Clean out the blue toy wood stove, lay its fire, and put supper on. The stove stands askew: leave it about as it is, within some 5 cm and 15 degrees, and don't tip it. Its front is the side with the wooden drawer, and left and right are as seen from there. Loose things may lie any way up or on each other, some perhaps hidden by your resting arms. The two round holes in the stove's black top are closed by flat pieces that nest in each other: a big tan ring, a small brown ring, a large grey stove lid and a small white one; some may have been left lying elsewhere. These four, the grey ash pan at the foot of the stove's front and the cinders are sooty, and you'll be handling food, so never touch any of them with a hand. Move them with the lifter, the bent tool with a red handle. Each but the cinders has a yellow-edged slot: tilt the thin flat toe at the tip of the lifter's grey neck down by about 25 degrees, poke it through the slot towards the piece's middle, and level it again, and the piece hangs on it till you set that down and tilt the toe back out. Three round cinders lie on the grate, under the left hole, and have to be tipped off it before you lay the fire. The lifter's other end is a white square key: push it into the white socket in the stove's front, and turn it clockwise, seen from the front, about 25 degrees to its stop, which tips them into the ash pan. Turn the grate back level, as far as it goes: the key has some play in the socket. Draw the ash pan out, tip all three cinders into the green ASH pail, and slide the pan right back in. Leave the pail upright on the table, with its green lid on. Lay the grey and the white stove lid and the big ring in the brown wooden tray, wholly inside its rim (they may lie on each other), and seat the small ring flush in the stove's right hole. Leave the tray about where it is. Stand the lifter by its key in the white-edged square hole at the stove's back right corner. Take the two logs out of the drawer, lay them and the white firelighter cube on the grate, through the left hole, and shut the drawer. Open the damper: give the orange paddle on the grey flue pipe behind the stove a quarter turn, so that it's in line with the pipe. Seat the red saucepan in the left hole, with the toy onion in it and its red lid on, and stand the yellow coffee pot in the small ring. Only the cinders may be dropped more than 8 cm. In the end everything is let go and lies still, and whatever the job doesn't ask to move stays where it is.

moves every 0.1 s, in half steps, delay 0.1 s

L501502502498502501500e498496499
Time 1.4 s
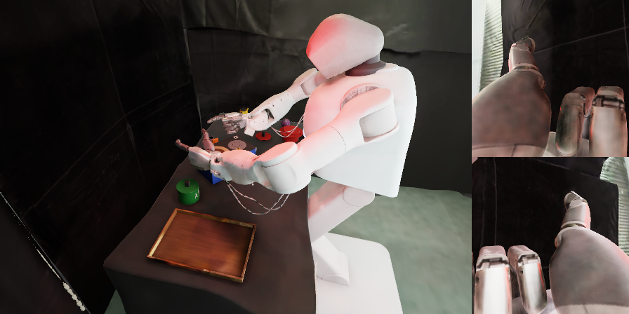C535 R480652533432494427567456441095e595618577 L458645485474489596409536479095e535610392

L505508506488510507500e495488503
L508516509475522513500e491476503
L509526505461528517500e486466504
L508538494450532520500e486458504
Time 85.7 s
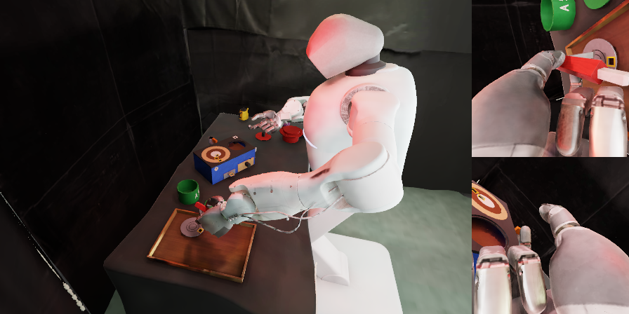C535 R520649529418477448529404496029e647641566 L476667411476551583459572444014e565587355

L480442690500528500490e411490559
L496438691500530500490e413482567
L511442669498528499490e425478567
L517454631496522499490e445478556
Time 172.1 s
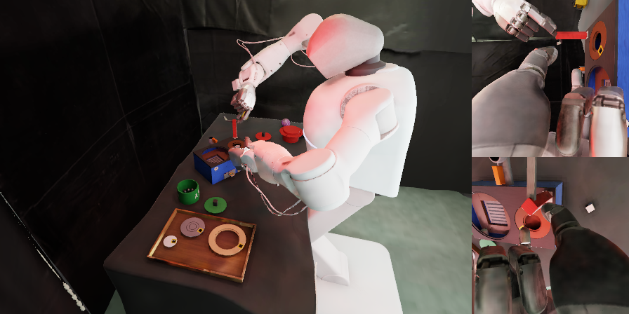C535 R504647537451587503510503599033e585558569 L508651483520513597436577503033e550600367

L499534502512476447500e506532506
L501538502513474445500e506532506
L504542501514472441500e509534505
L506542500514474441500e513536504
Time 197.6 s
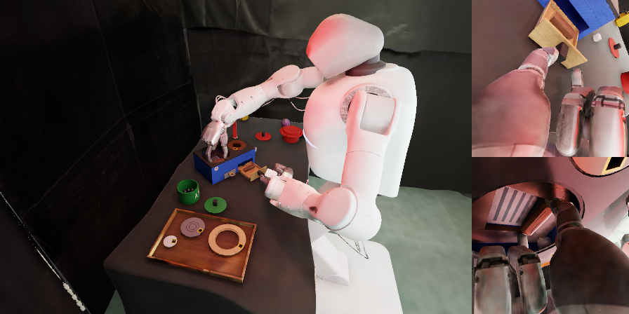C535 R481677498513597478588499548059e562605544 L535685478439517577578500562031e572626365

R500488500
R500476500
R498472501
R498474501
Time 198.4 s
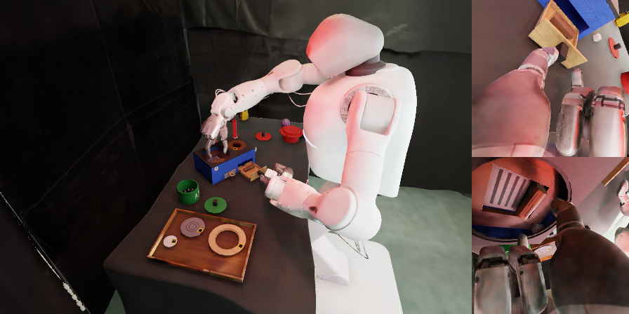C535 R481669498513597479587499549059e562600547 L535685478439517577578500562031e572626365

R499484502
R499494502
hold
hold
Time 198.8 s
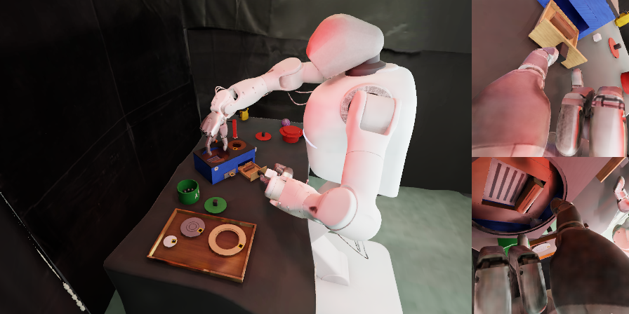C535 R481666498513597479587499549059e562598548 L535685478439517577578500562031e572626365

hold
R492484479503494509500e497492495
R475444425510478536500e490470484
R467396362512462562500e487446475
R484366328509454574500e486436471
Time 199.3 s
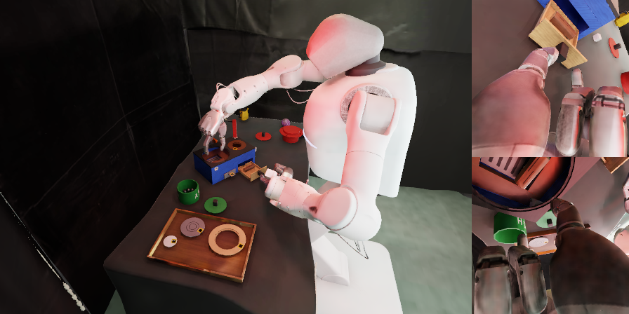C535 R477657486496599484580512559059e561594546 L535685478439517577578500562031e572626365

R509370333502456570500e491440474
R519412389497470543500e495462482
R511466457500488515500e498486493
R502496494
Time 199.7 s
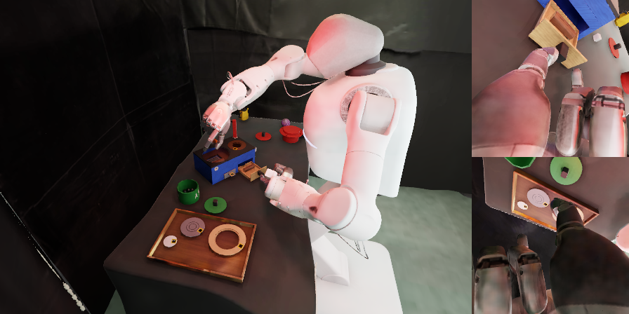C535 R479636458462590480551539577059e560584542 L535685478439517577578500562031e572626365

hold
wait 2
R502512507502502499500e501504504
R513542527507510496500e505512518
R527578550515518492500e510522535
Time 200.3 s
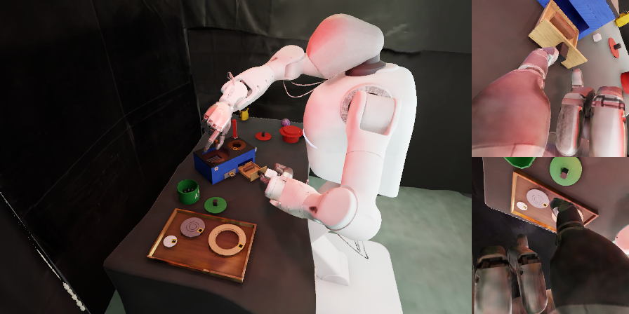C535 R480638459462591482553537577059e560584543 L535685478439517577578500562031e572626365

R543606572522524490500e516530545
R560620590526528489500e523536555
R577620599530528492500e530540559
R589610600532526497500e534540561
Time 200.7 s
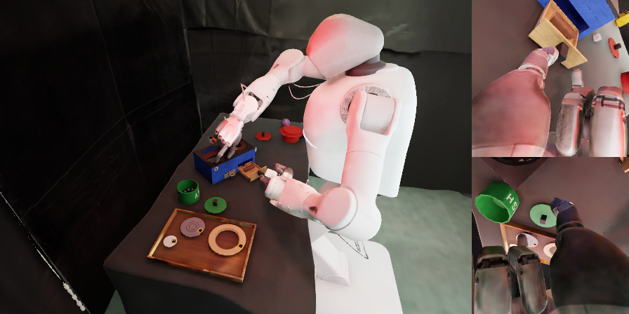C535 R491661476467594506569520570059e564591553 L535685478439517577578500562031e572626365

R594590596532524499500e539538556
R593568585529518502500e539534552
R581548569524514503500e535528542
R562530550518510503500e529520530
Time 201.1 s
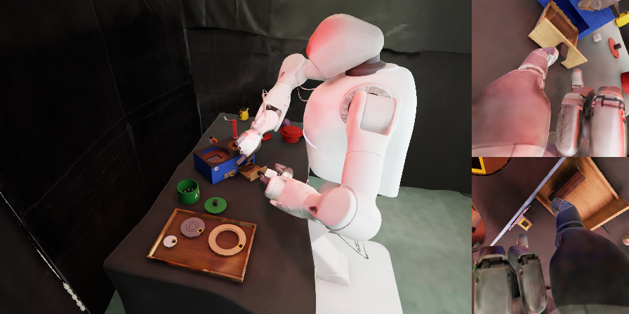C535 R511679495469589533579505561059e572598564 L535685478439517577578500562031e572626365

R537514528510504503500e518512518
R514506510e508504509
hold
hold
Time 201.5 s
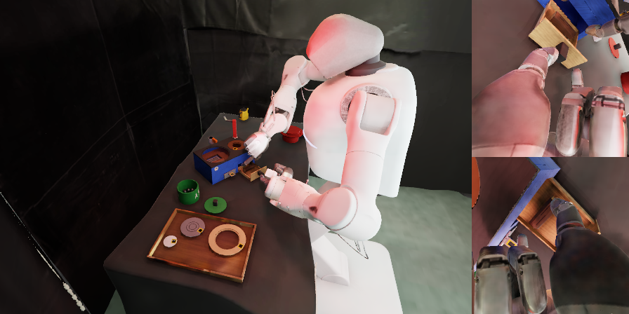C535 R517682500469586539581502559059e575601568 L535685478439517577578500562031e572626365

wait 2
R500504500
R500510500
R500508500
R500506500
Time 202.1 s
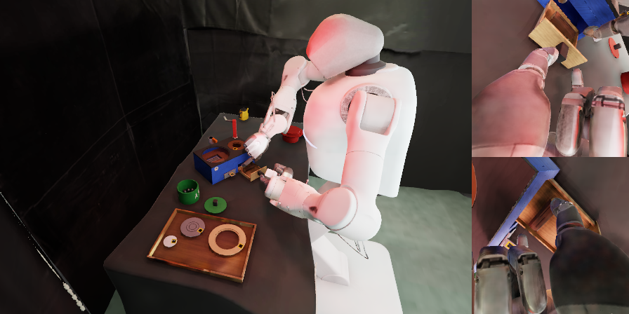C535 R517683500469586540581502559059e575602567 L535685478439517577578500562031e572626365

R501508498
R501508498
R500508500500502500500
R500508500
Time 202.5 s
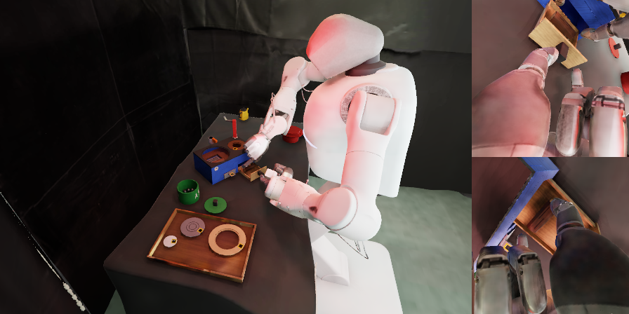C535 R517685500469586540581502558059e575602567 L535685478439517577578500562031e572626365

R501508498
R501506498
R501504498
R500506500
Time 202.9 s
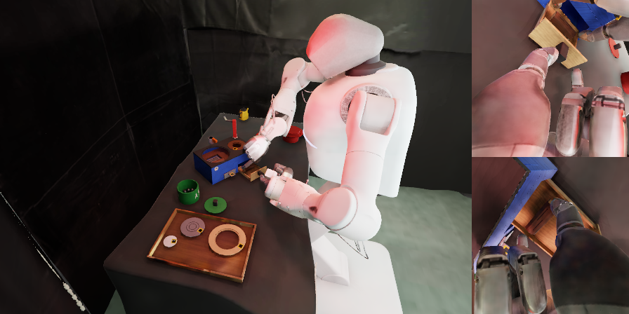C535 R517686500469586540582502558059e575603567 L535685478439517577578500562031e572626365

R500508500
R500506500
R501506498
R501508498
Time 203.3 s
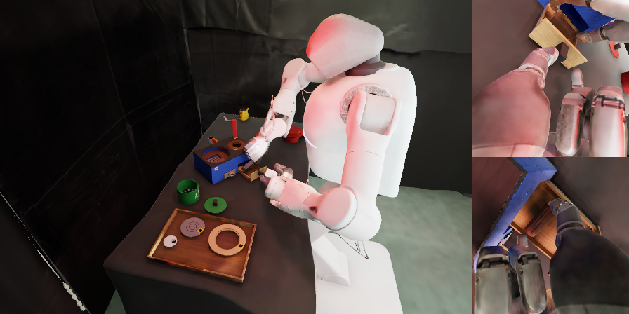C535 R517688500469586540582502558059e575604566 L535685478439517577578500562031e572626365

R500508500
R500506500
R501502498500500500495
R501500498500500500495
